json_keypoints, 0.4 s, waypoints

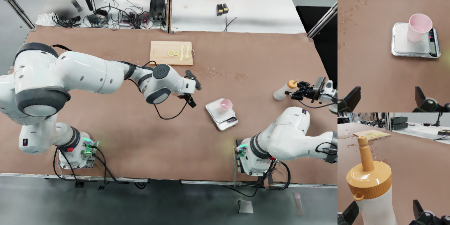R 404 -803 90, 54 70 -47, 79 -61 0, 85. L 233 -137 194, 16 -45 -88, -87 -49 9, 85. Camera -231 -16 1026, 41 0 -91, 3 -100 2
{"right": {"points": [339.2, -887.1, 146.2, 362.0, -770.9, 90.3, 445.5, -834.8, 90.3]}, "left": {"points": [213.4, -83.0, 299.7, 187.4, -162.4, 198.8, 278.3, -110.7, 189.3]}}

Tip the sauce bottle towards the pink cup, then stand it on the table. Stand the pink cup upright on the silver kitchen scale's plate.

{"right": {"points": [297.6, -934.0, 203.4, 319.7, -817.5, 147.6, 403.5, -881.0, 147.4]}, "left": {"points": [213.5, -83.0, 299.6, 187.6, -162.3, 198.7, 278.2, -110.7, 189.3]}}
